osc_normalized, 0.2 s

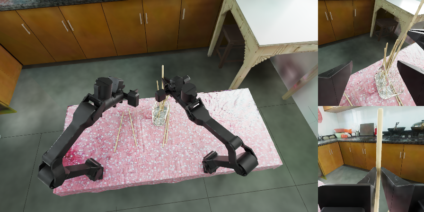R 374 -78 335, 85 53 -9, 52 -85 -6, 5. L 322 87 345, 72 -50 -48, -49 -86 16, 70. Camera -123 -29 989, 47 -2 -88, -6 -100 -1

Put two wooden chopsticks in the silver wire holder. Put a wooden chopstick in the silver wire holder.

[-0.008, 0.004, -0.073, 0.000, 0.000, 0.000, 0.94, 0.000, 0.000, 0.000, 0.000, 0.000, 0.000, -0.65]
